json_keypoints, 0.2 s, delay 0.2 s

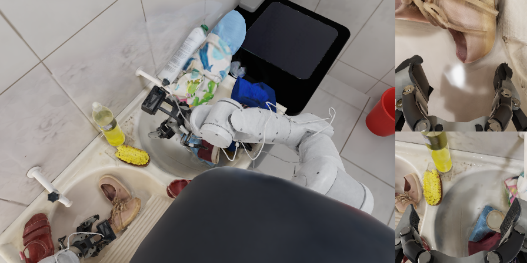R 453 -238 199, 80 13 -59, 17 -99 1, 120. L 474 138 -101, 18 -57 -80, -82 36 -44, 91. Camera 152 -14 892, 24 -34 -91, -81 -58 0
{"right": {"points": [357.9, -253.4, 270.4, 441.5, -168.7, 198.7, 465.1, -306.9, 200.0]}, "left": {"points": [452.2, 206.0, -4.1, 427.9, 158.1, -125.0, 519.3, 117.8, -76.3]}}

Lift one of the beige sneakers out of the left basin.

{"left": {"points": [453.2, 211.0, -12.2, 426.6, 162.9, -132.1, 519.6, 125.6, -87.8]}}
